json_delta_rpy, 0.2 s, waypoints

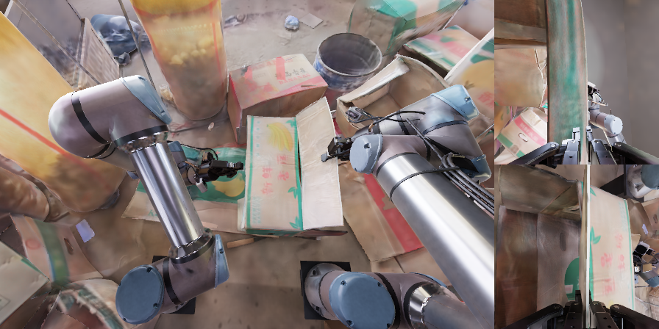R 374 -229 380, 1 58 -82, 3 82 58, 5. L 384 48 280, 0 -88 47, -2 47 88, 10. Camera 82 0 945, 42 3 -91, 3 -100 -1

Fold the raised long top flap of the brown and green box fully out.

{"right": {"position": {"x": -0.2, "y": 0.0, "z": 0.1}, "grip": 0.00}, "left": {"position": {"x": 0.5, "y": 2.6, "z": 4.4}, "rotation": {"roll": 11.0, "pitch": -0.1, "yaw": 0.5}}}
